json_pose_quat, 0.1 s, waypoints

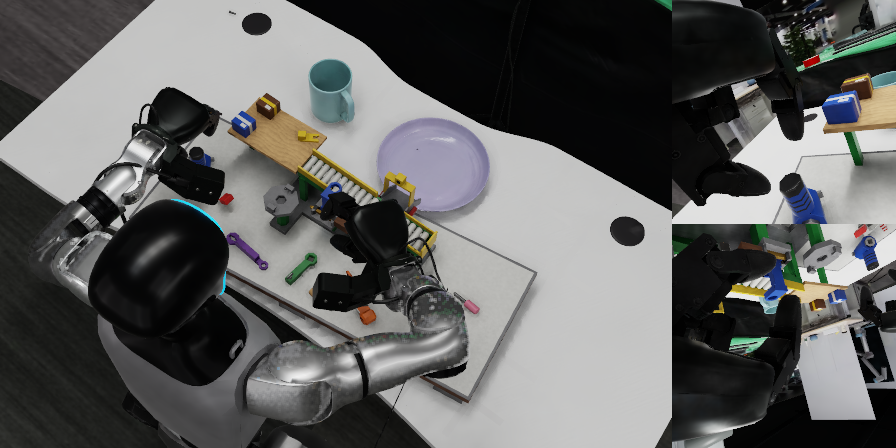R 293 -1 181, 4 73 -69, 35 63 69, 25, tips -9 68 131, -8 104 129, -48 45 62. L 324 283 144, 26 23 -94, -95 22 -21, 40, tips 4 -63 132, 5 -109 131, -40 -46 63. Camera -286 -384 1383, 42 27 -86, 55 -84 0
{"right": {"position": [0.293, -0.001, 0.181], "rotation": [0.054, -0.172, -0.902, -0.393], "gripper": 0.025, "thumb": [-0.009, 0.068, 0.131], "index": [-0.008, 0.104, 0.129], "middle": [-0.048, 0.045, 0.062]}, "left": {"position": [0.324, 0.283, 0.144], "rotation": [0.176, -0.623, 0.762, 0.006], "gripper": 0.040, "thumb": [0.004, -0.063, 0.132], "index": [0.005, -0.109, 0.131], "middle": [-0.040, -0.046, 0.063]}}

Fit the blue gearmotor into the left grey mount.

{"right": {"position": [0.293, -0.001, 0.180], "gripper": 0.022, "thumb": [-0.009, 0.067, 0.131]}, "left": {"position": [0.321, 0.286, 0.140], "rotation": [0.177, -0.554, 0.813, 0.014], "gripper": 0.047, "thumb": [0.004, -0.064, 0.132]}}
